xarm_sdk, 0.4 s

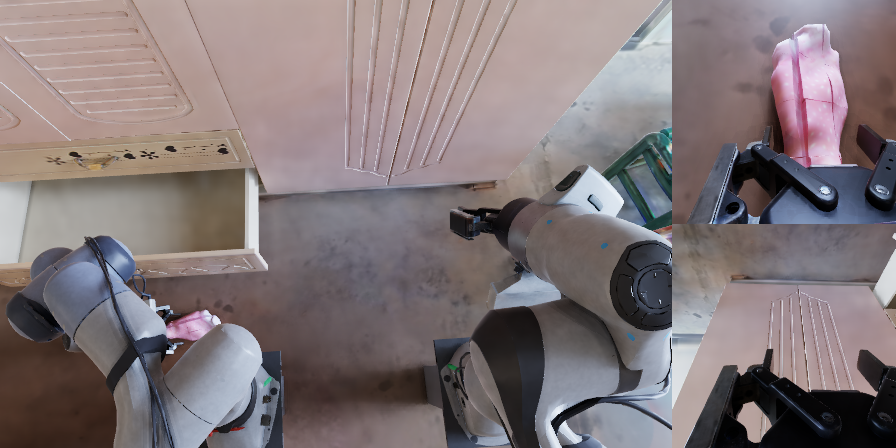R 247 -202 805, 50 1 -86, -1 100 0, 88. L 182 546 14, 8 -58 -81, -99 -14 0, 88. Camera 31 47 1445, 31 -1 -95, -7 -100 -1
right.set_servo_cartesian([247.4, -202.4, 805.4, 179.7, 30.2, -179.5])
right.set_gripper_position(846)
left.set_servo_cartesian([181.7, 546.2, 14.3, -179.7, -35.7, -82.4])
left.set_gripper_position(850)

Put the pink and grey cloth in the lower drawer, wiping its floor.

right.set_gripper_position(847)
left.set_servo_cartesian([182.2, 545.9, 14.7, -179.7, -35.8, -82.4])
left.set_gripper_position(461)
